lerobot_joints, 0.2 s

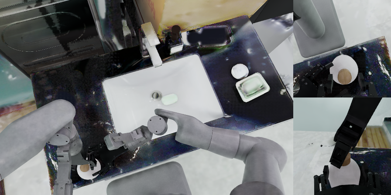R joints 27 32 -61 -102 32 7 43, 256 142 236, -17 96 -21, 99 17 0, 67. L joints -126 33 136 -112 -18 -49 -65, 251 169 272, -33 9 -94, 27 96 0, 52. Camera 154 -17 1084, 30 -10 -95, -31 -95 0
{"right_j1.pos": 27.4, "right_j2.pos": 32.4, "right_j3.pos": -61.3, "right_j4.pos": -102.4, "right_j5.pos": 31.8, "right_j6.pos": 6.6, "right_j7.pos": 43.0, "right_grip.pos": 95, "left_j1.pos": -126.5, "left_j2.pos": 33.2, "left_j3.pos": 136.0, "left_j4.pos": -112.3, "left_j5.pos": -17.8, "left_j6.pos": -49.1, "left_j7.pos": -65.2, "left_grip.pos": 74}

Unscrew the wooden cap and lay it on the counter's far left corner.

{"right_j1.pos": 27.3, "right_j2.pos": 30.9, "right_j3.pos": -62.0, "right_j4.pos": -102.0, "right_j5.pos": 31.1, "right_j6.pos": 7.1, "right_j7.pos": 42.0, "right_grip.pos": 96, "left_j1.pos": -125.3, "left_j2.pos": 33.1, "left_j3.pos": 135.8, "left_j4.pos": -112.2, "left_j5.pos": -16.8, "left_j6.pos": -48.5, "left_j7.pos": -64.5, "left_grip.pos": 72}
